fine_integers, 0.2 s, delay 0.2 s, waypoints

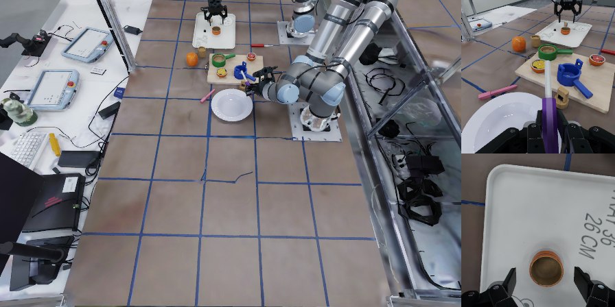R 538 -322 80, -8 -1 -100, 99 14 -8, 75. L 351 287 158, 41 -70 -58, -86 -51 -1, 19. Camera 462 1122 1000, -2 -48 -88, -100 -1 3
53790,-32241,8004,-20264,-23350,917,7471,35077,28688,15844,21312,-12225,10948,1871

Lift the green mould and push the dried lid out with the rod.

50682,-23278,9004,-13087,-30306,2028,4012,35067,28681,15839,21270,-12196,10927,45
